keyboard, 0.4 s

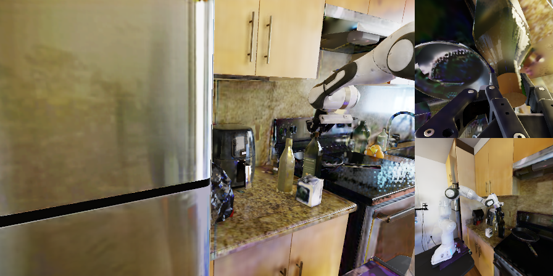R 565 218 1073, 2 91 42, -100 1 2, 32. Camera 507, 0 22 98, 100 -1 0

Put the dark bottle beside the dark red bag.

> r2 w1 x32
